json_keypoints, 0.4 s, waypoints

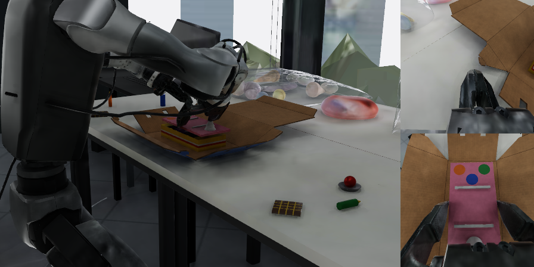R 278 -13 50, -2 68 -73, 100 2 -1, 74. L 386 182 47, 57 -60 -56, -72 -69 0, 0. Camera -313 -909 326, 54 80 -27, 83 -56 0
{"right": {"points": [279.6, -95.5, 137.5, 230.7, -14.2, 50.5, 324.3, -12.8, 49.5]}, "left": {"points": [317.1, 253.3, 114.6, 378.7, 174.9, 47.0, 393.1, 188.7, 47.1]}}

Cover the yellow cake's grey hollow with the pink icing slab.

{"right": {"points": [278.1, -83.3, 132.2, 234.7, -2.0, 44.8, 317.5, -1.1, 43.8]}, "left": {"points": [317.1, 253.5, 114.7, 378.5, 174.9, 47.2, 393.0, 188.7, 47.2]}}
